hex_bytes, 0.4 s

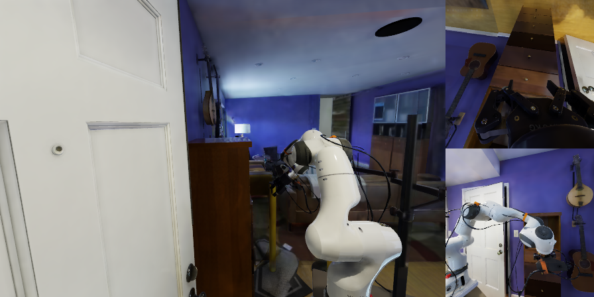R 328 489 1199, -66 73 17, -6 17 -98, 86. Camera 108, 0 14 99, 100 4 0

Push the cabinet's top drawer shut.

done
